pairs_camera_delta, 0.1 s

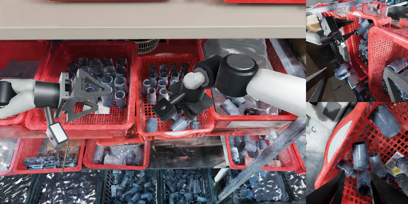R 89 37 602, -7 63 78, -60 -65 47, 39. L -127 -6 507, 86 7 51, -49 42 76, 89. Camera 600, 1 -58 -81

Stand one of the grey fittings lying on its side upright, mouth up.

R: position x=-3 y=+3 z=+10 rotation rx=-2.0 ry=-1.3 rz=-1.1 grip=+1 | L: position x=+0 y=+0 z=+0 rotation rx=+0.0 ry=-0.1 rz=+0.0
